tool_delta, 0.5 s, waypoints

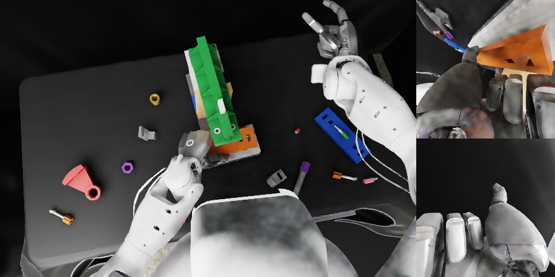R 276 809 529, -73 8 68, -64 -44 -63, 94, tips -58 -45 197, -57 -157 196, -22 -78 94, -2 -80 88, 17 -86 79. L 41 1027 223, 49 86 13, -26 0 97, 63, tips -58 61 192, -60 140 193, -27 82 91, -7 83 86, 12 89 76. Camera 1101, 0 97 23, 100 0 0

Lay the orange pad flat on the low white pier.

R500500500500500500500 L502500506500500500492i500501500
